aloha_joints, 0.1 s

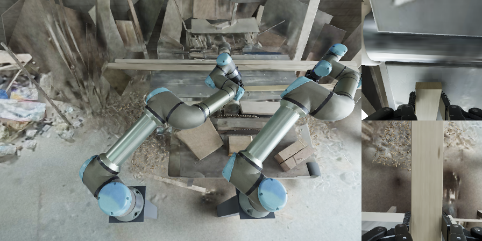R joints 46 -26 42 -107 -90 -134, 705 -810 19, 0 0 -100, -100 -1 0, 41. L joints 44 -15 34 -136 -114 39, 702 -379 25, 1 -57 -82, 100 1 0, 33. Camera -97 48 1047, 48 -1 -88, -2 -100 0
[0.775, -0.270, 0.597, -2.372, -1.991, 0.678, 0.38, 0.796, -0.452, 0.737, -1.864, -1.572, -2.340, 0.47]

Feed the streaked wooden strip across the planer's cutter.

[0.756, -0.205, 0.469, -2.316, -1.984, 0.659, 0.23, 0.777, -0.405, 0.639, -1.813, -1.570, -2.360, 0.33]
